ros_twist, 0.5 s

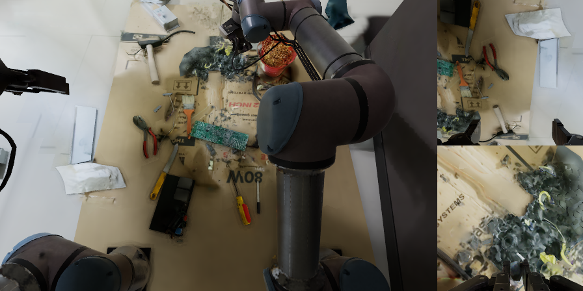R 814 -52 110, 17 5 -98, 78 60 17, 17. L 375 371 420, 46 2 -89, 0 100 2, 88. Camera 100 14 779, 39 1 -92, 1 -100 0

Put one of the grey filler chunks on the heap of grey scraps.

right_twist: {linear: {x: 0.021, y: 0.042, z: -0.034}, angular: {x: 0.01, y: -0.02, z: 0.02}}
right_gripper: {position: 0.000}
left_twist: {linear: {x: 0.000, y: 0.000, z: 0.000}, angular: {x: 0.00, y: 0.00, z: 0.00}}
left_gripper: {position: 0.088}
